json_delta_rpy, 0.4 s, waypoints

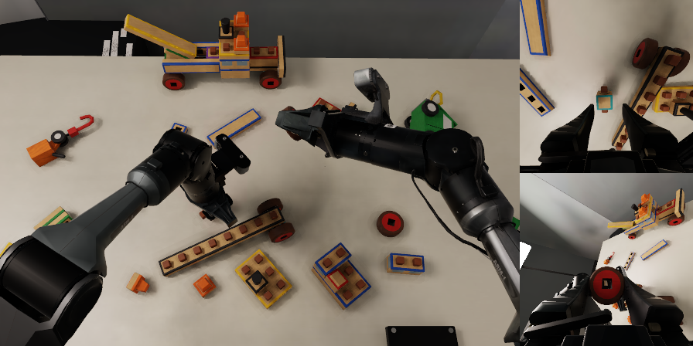R 359 -52 302, 44 83 -35, 22 -48 -85, 51. L 326 90 73, 5 -8 -100, -77 -64 1, 47. Camera 9 5 865, 43 -1 -90, 0 -100 1

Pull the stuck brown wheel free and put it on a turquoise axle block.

{"right": {"position": {"x": -0.6, "y": -0.4, "z": -0.5}, "rotation": {"roll": -0.3, "pitch": 0.2, "yaw": 0.3}, "grip": 0.39}, "left": {"position": {"x": 2.6, "y": 1.9, "z": 1.7}, "rotation": {"roll": 0.8, "pitch": -1.3, "yaw": 0.6}, "grip": 0.46}}
